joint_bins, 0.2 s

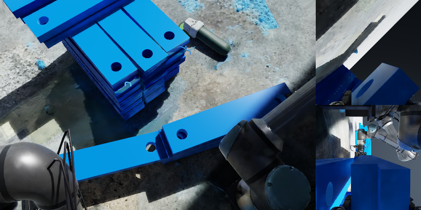R joints 0 -32 85 -51 -74 -90, 205 -641 182, 28 96 4, -1 -4 100, 69. L joints 63 -28 149 -121 80 -135, 470 273 123, 96 -28 -1, 20 67 71, 69. Camera 121 13 1100, 34 -24 -91, -57 -82 0

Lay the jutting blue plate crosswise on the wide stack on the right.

128 127 130 127 128 128 81 126 130 130 124 124 128 88
